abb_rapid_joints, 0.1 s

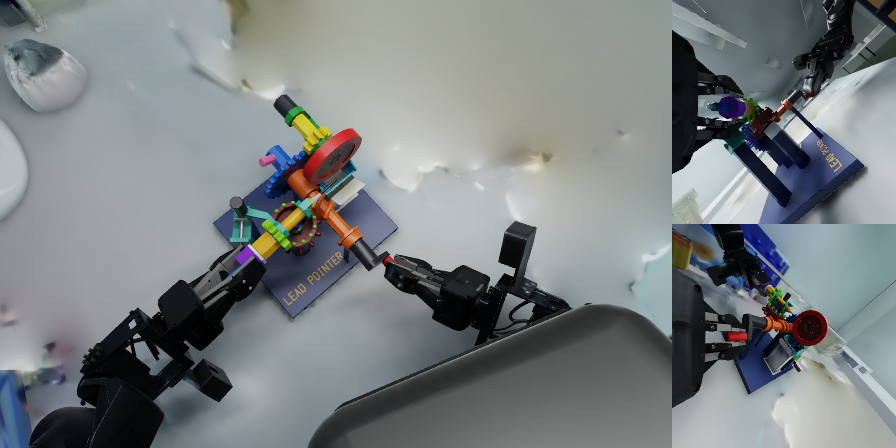R joints 36 -41 29 -117 -59 -7 1, 256 -90 122, 72 61 -34, 25 -68 -69, 16. L joints -26 61 -86 -100 -92 25 38, 330 105 185, 38 -93 1, 68 27 -68, 33. Camera 164 42 907, 23 -9 -97, -36 -93 0
T_ROB_R: MoveAbsJ [35.7,-41.3,29.4,-117.2,-58.7,-6.8,1.1], vmax, fine, tool0;
T_ROB_R: g_MoveTo 15.7;
T_ROB_L: MoveAbsJ [-25.6,61.5,-85.5,-99.6,-92.1,25.0,38.0], vmax, fine, tool0;
T_ROB_L: g_MoveTo 33.0;

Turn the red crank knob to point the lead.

T_ROB_R: g_MoveTo 0.0;
T_ROB_L: MoveAbsJ [-25.3,61.3,-85.6,-99.6,-93.1,26.2,37.3], vmax, fine, tool0;
T_ROB_L: g_MoveTo 6.4;
